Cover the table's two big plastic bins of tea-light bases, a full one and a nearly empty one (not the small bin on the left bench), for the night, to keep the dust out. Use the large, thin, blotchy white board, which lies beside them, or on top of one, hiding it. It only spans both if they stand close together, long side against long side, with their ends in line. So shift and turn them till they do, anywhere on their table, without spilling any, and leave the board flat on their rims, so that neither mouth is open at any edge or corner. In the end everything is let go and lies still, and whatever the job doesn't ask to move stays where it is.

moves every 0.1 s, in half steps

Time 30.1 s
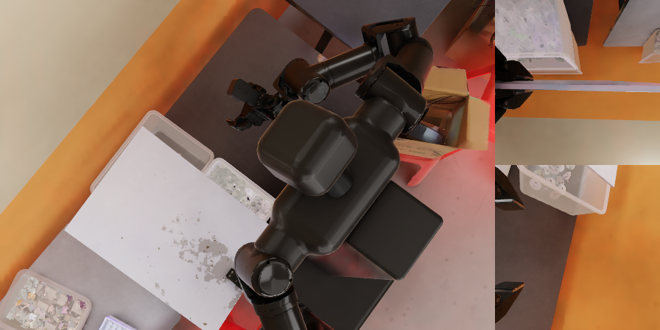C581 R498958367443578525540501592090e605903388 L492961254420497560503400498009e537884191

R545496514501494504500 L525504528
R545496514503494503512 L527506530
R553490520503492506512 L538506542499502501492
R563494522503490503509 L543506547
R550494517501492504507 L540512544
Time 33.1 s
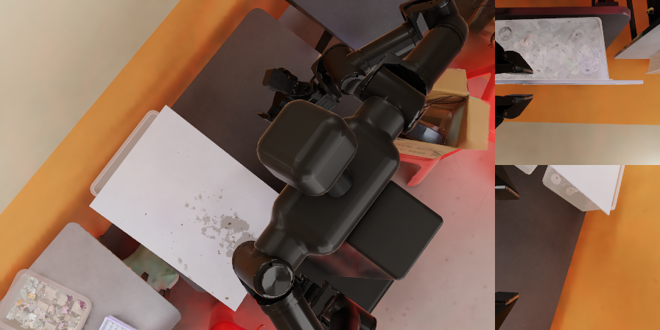C581 R515957373437574521532500595107e623883395 L518970258419500559500400500027e549891202

L510502491
L507500493
L504500496
Le492504497
Le492504497
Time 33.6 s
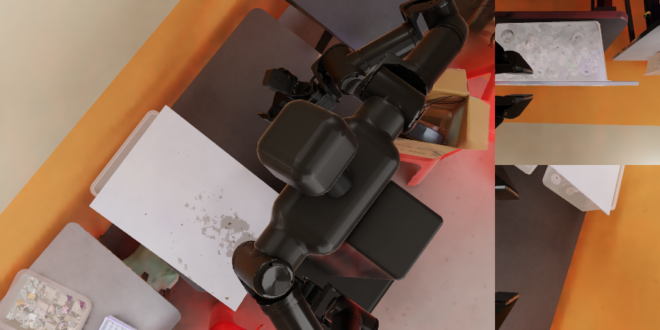C581 R515957373437574521532500595107e623883395 L520970256419501558500400500027e549891202

hold
hold
hold
hold
L500500500500498500473
L500500500499498501473
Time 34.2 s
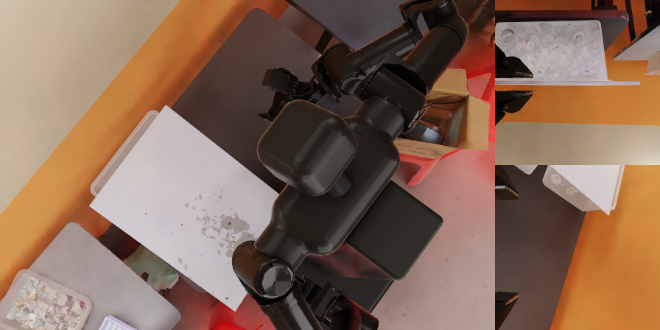C581 R515957373437574521532500595107e623883395 L519970256419500558500400500008e548891202

L500500500500500500484
hold
hold
hold
L494502505
L487502509
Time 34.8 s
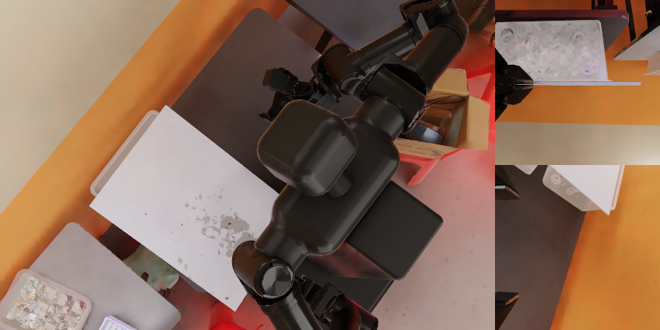C581 R515957373437574521532500595107e623883395 L519970257419500558500400500000e548891202

L475502520
L472500523
L479498516
L482498513
L481500515
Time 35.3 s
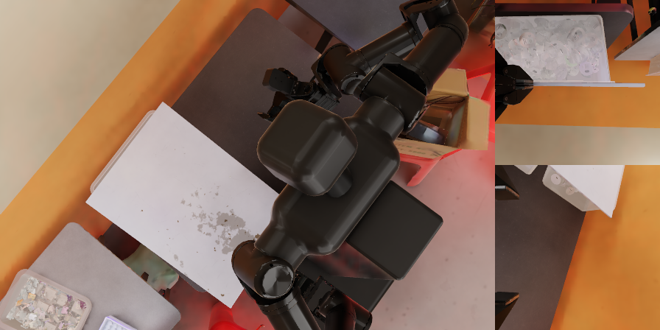C581 R515957373437574521532500595107e623883395 L514970261418501558499400500000e546892201

L481498515
L484498512499498501500
L487500509
L487498509e485510498
L487498509e480510496
